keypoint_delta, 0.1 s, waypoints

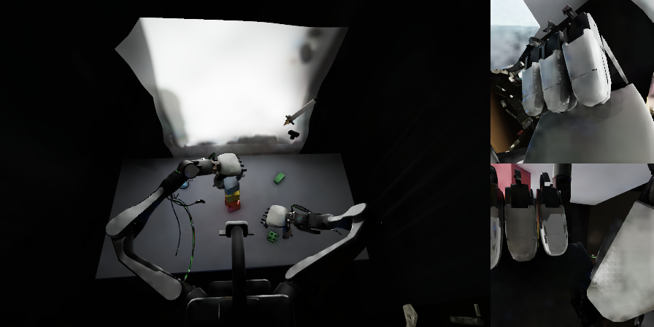R 140 1247 411, -28 83 -48, 86 -1 -51, 75, tips 36 124 71, 41 23 78, 26 76 4, 40 74 -8, 53 73 -26. L -64 1033 545, 28 84 -47, 86 -1 51, 50, tips 35 -110 72, 35 -34 76, 20 -73 12, 33 -72 -2, 47 -71 -15. Camera 1283, 0 85 53, 100 0 0

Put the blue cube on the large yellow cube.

R501499500503501499495503504t500501500i500500500 L504517502459502477541501525i500500500
